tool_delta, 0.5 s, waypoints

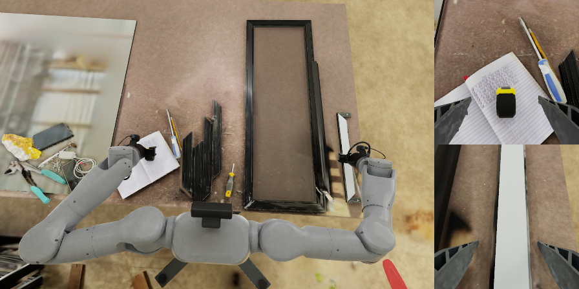R 613 1181 309, 1 87 50, 100 0 -3, 69. L -319 1066 305, 2 90 44, 100 0 -5, 82. Camera 1202, 0 96 29, 100 0 0

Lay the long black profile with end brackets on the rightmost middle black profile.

R499501507500500501431 L500500500500500500501
